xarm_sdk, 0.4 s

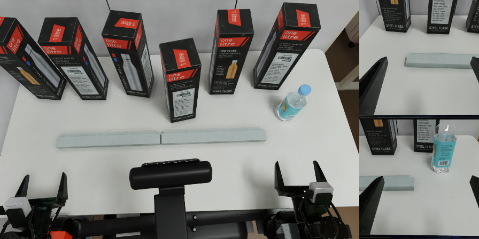R 143 -333 140, 100 -2 -6, -2 -100 0, 94. L 130 338 136, 100 5 -6, 5 -100 0, 94. Camera -2 -32 790, 41 1 -91, -2 -100 -2
right.set_servo_cartesian([143.0, -332.7, 139.9, 179.7, -86.6, -0.7])
right.set_gripper_position(850)
left.set_servo_cartesian([129.8, 338.2, 136.2, 179.3, -86.3, 3.7])
left.set_gripper_position(850)

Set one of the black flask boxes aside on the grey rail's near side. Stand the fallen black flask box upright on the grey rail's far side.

right.set_servo_cartesian([197.5, -335.4, 187.2, 183.3, -85.9, -4.7])
left.set_servo_cartesian([164.7, 340.3, 164.8, 180.0, -85.2, 2.9])
